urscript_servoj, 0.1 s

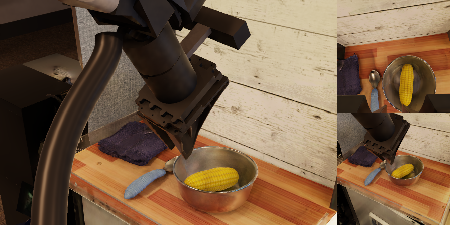R joints 5 84 56 -27 2 11, 339 34 87, 57 2 -82, -9 -99 -8, 26. Camera -67 -306 408, 67 59 -45, 66 -75 0
servoj([0.0921, 1.4670, 0.9714, -0.4689, 0.0332, 0.1968])
rq_move(165)

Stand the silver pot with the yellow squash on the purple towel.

servoj([-0.0717, 1.4587, 1.0382, -0.5443, -0.1278, 0.1324])
rq_move(162)
